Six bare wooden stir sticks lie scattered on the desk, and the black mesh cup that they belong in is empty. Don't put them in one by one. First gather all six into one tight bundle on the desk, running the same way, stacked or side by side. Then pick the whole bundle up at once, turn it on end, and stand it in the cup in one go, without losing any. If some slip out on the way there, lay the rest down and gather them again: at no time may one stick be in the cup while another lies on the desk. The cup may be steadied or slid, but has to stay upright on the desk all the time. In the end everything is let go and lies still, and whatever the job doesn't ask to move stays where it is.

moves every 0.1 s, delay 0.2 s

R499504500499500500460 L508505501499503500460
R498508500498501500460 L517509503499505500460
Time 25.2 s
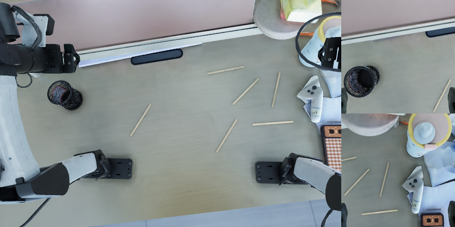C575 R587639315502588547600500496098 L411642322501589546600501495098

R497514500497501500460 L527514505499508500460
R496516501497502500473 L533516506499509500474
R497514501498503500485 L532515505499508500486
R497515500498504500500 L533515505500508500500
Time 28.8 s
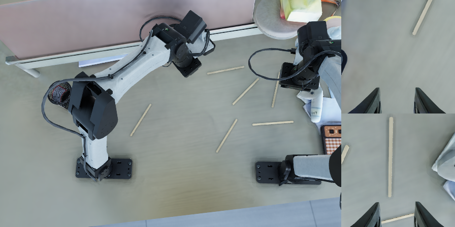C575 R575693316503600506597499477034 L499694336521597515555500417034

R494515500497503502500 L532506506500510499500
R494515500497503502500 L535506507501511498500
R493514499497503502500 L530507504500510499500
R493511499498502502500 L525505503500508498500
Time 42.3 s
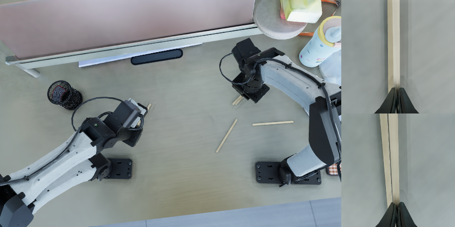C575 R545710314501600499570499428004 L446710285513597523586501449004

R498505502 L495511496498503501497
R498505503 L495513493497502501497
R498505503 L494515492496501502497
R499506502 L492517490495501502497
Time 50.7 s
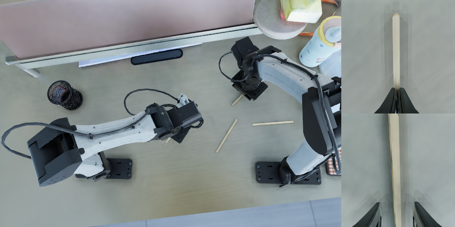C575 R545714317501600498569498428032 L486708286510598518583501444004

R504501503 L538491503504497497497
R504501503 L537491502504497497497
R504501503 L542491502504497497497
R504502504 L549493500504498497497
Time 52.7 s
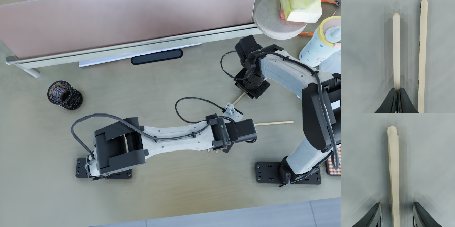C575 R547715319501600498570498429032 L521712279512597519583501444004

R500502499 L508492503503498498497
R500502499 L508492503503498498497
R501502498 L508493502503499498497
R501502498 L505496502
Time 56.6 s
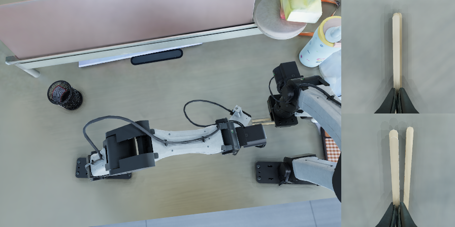C575 R568711292501600492508492401005 L527713278513597522584501445004

R498494504507502501496 L499503500
R497493507506501501496 L498503500
R497493509506501501496 L498502500
R497492510506501501496 L498502500
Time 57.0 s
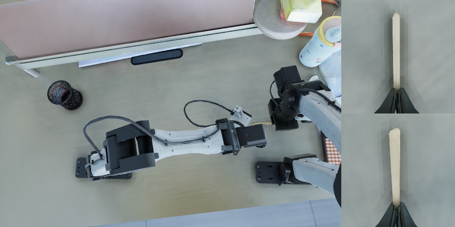C575 R568712289501600493507493401005 L527713278514597522584501445004

R497492510506501501496 L498501500
R497492510506501501496 L498502500
R497492511506501501496 L498502500
R497493510505501501496 L498502500
R498495508504501501496 L498501500
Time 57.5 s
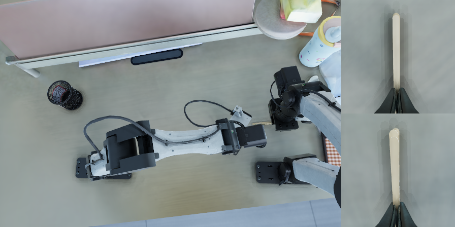C575 R568712290501600494507494400005 L527713278514597522584501445004

R498495507503500501496
R499496506
R499497505
R499497505
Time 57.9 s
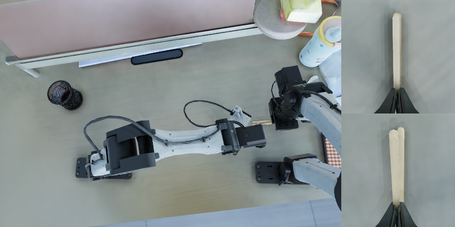C575 R568711291501600497506496400005 L527714278513597522584501445004

R498498503
R499499502
hold
hold
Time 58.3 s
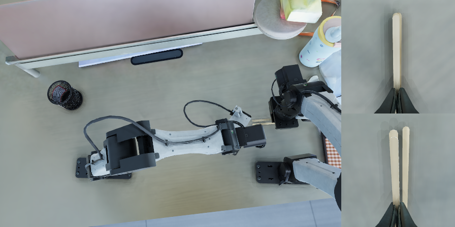C575 R568710292500600498506498400005 L527714278513597522584501445004

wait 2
R500501497
R502501495
R503502493
R503504491 L500500500
R503508489 L501500500
R504511488
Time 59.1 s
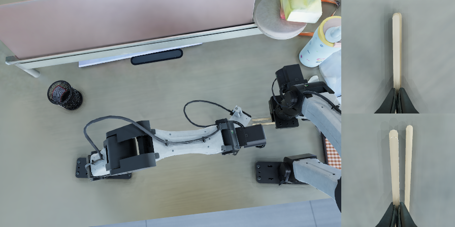C575 R568709292500600500506500400005 L527714278513597522584501445004

R504513486496500499496 L501500500
R504513486496500499496 L501499499
R504513486496500499496
R504513486496500499496
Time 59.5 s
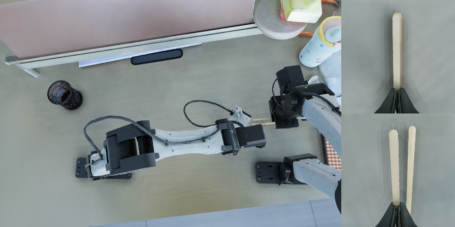C575 R568710293499600502507502400005 L527714278513597522584501445004

R504511487496500499496
R504510487496500499496
R504509487496500499496
R503509487495500499496
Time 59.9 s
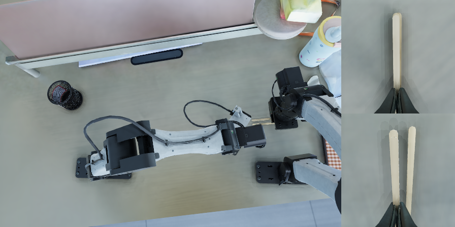C575 R568711292499600502507502400005 L527714278513597522584501445004

R503509487495500499496
R503507490496500499496
R502505493
R501503496 L502499500
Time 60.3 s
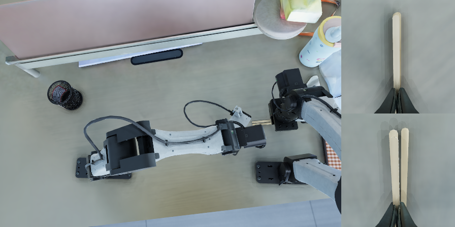C575 R568713291500600500507500400005 L527714278513597522584501445004

R501502498
hold
L502499500
hold
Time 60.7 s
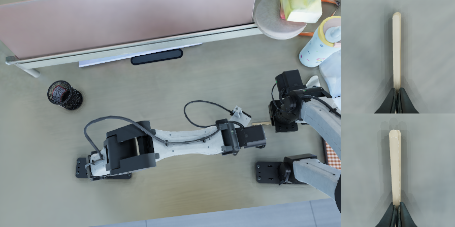C575 R569714289500600498507498400005 L527714278513597523584502445004

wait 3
R501500499500500500529 L500499500500500499530
R501500500500501500529 L500499500500500499530
R500499500500500500519 L499500500499500500518
hold
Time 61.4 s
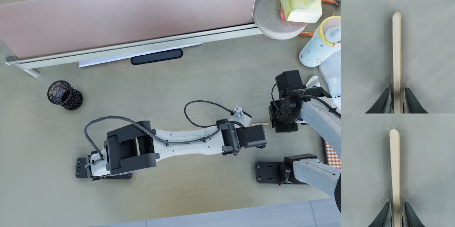C575 R569714289500600498507498400022 L527714278513597523584501445023

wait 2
R500500501 L503496501500500498500
R500502501 L506492502501500496500
R500503500 L508485502501500495500
R500504500 L509480503501500495500
R501504499 L509476503501500494500
R501504499 L510474503501500494500
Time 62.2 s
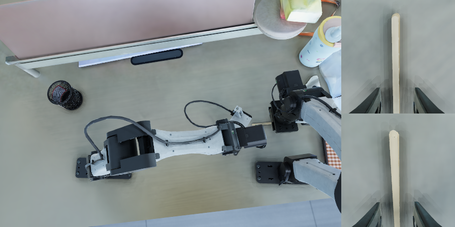C575 R569714289500600498506498400032 L528713278514596523584501445033

R501503499 L507477502501500495500
R501503500 L507475502501500495500
R501504500 L506475502501500495500
R501504499 L507473502501500494500
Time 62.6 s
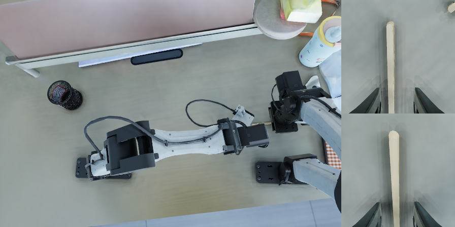C575 R569714289500600498507498400032 L529712279515596523584500445033

R501504498 L507471502501500494500
R500503499 L507471502501500494500
R500502500 L507473502501500494500
R500502500 L506477502501500494500
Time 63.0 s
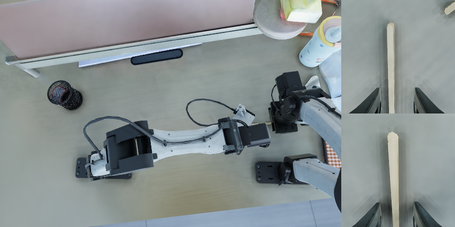C575 R569715289500600498507498400032 L530710279515596523584500445033

R500503500 L505480502501500495500
R500503500 L504480502501500495500
R500502500 L504480502501500495500
R500502500 L504480502501500495500
R500502500 L504483501501500496500
